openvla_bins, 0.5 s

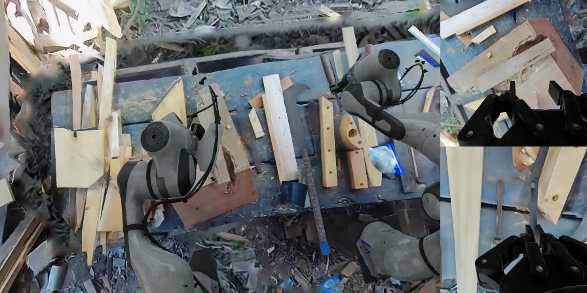R 460 -221 1362, -13 12 98, -95 27 -16, 12. L -61 12 1081, 24 10 97, -23 97 -4, 60. Camera 1424, 0 -6 -100

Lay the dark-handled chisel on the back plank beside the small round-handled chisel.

128 130 147 129 128 128 1 128 128 128 128 128 128 173
